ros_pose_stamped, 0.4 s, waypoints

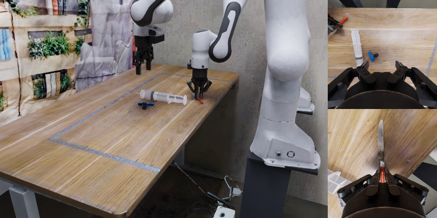R 390 -139 20, 0 0 -100, -83 -56 0, 12. L 567 121 199, 1 1 -100, 1 100 1, 85. Camera -5 1186 522, 38 -84 -39, -91 -41 0
right_pose: {position: {x: 0.3901, y: -0.1392, z: 0.0200}, orientation: {x: 0.883, y: -0.469, z: -0.001, w: 0.001}}
right_gripper: {position: 0.0124}
left_pose: {position: {x: 0.5667, y: 0.1213, z: 0.1987}, orientation: {x: 0.004, y: 1.000, z: 0.004, w: 0.004}}
left_gripper: {position: 0.0850}

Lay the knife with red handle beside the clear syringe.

right_pose: {position: {x: 0.3902, y: -0.1392, z: 0.0201}, orientation: {x: 0.883, y: -0.469, z: -0.001, w: 0.002}}
right_gripper: {position: 0.0002}
left_pose: {position: {x: 0.5387, y: 0.2112, z: 0.2561}, orientation: {x: 0.003, y: 1.000, z: 0.002, w: 0.002}}
